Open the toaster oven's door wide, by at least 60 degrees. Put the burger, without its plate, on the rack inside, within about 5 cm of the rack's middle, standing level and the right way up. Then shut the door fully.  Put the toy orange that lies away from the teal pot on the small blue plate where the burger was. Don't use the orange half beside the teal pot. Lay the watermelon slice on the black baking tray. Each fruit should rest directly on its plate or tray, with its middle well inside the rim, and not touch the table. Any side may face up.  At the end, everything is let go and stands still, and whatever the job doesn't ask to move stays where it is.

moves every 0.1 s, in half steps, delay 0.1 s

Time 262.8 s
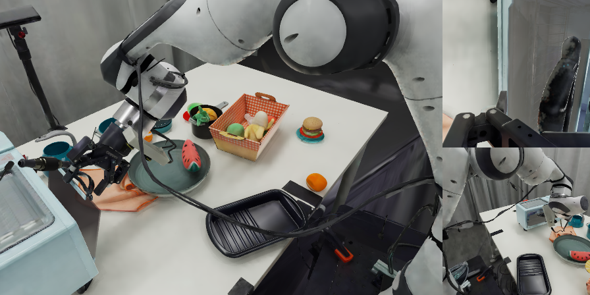C539 R419625367443555439462417459089e537524346

R502504505517506485500
R501504503518504483500
R495502496519504484500
R496496498515504489500
R499494502509506493500
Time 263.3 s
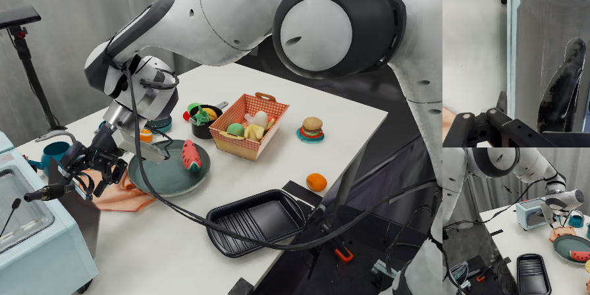C539 R418627365448565444455424453089e535523343

R503494508506506496500
R507494514505506498500
R507494514505504498500
R507494509505504498500
R507494505
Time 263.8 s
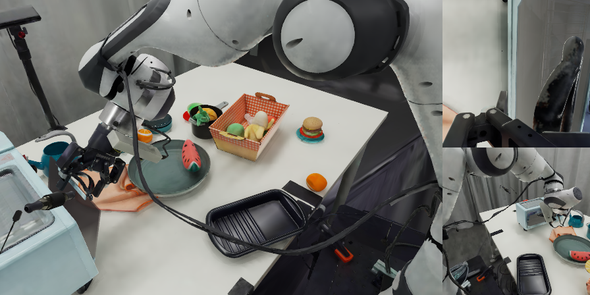C539 R418627366449567447453426451089e535523341

R504496500
R506498496
R508502497
R507502499
R504502500
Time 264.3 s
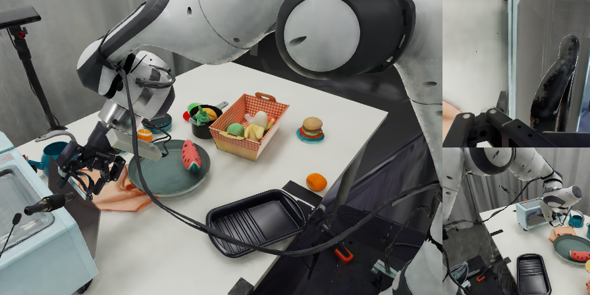C539 R418626366449569448452427451089e535522340

hold
hold
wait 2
R512506513500500500491
R524514525500500500491
R538520539500500500481
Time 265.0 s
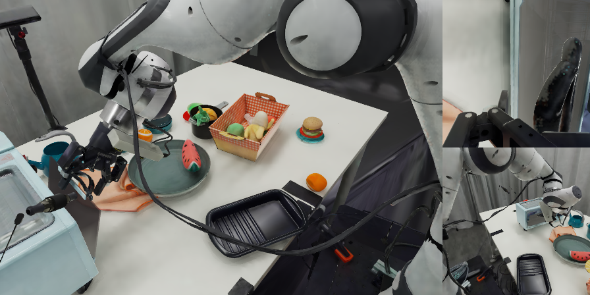C539 R419627367449569449452428451083e536522340

R548520547503498499488
R544536542503498499491
R535552531
R527566519503496497510
R518580518506496496510
